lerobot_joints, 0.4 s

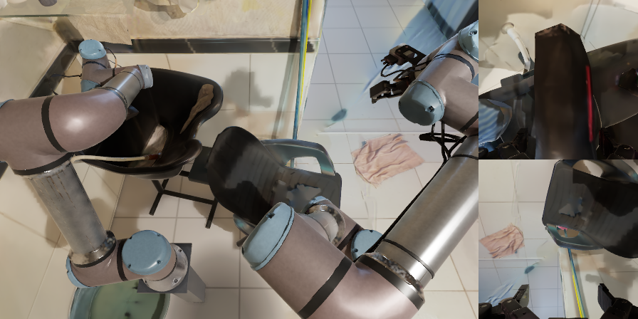R joints 45 -125 111 -93 -71 -41, 373 -368 1119, 45 2 -90, 1 100 2, 88. L joints 100 -65 93 -128 -81 137, 627 589 836, 13 18 -98, 81 -59 0, 88. Camera -189 37 1689, 54 2 -84, 1 -100 -2
{"right_j1.pos": 44.9, "right_j2.pos": -125.5, "right_j3.pos": 110.6, "right_j4.pos": -93.4, "right_j5.pos": -71.1, "right_j6.pos": -40.7, "right_grip.pos": 100, "left_j1.pos": 99.6, "left_j2.pos": -64.9, "left_j3.pos": 93.3, "left_j4.pos": -128.0, "left_j5.pos": -80.9, "left_j6.pos": 137.0, "left_grip.pos": 100}

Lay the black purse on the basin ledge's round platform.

{"right_j1.pos": 44.9, "right_j2.pos": -125.5, "right_j3.pos": 110.6, "right_j4.pos": -93.4, "right_j5.pos": -71.1, "right_j6.pos": -40.7, "right_grip.pos": 100, "left_j1.pos": 98.3, "left_j2.pos": -72.4, "left_j3.pos": 91.3, "left_j4.pos": -118.4, "left_j5.pos": -80.7, "left_j6.pos": 135.7, "left_grip.pos": 100}
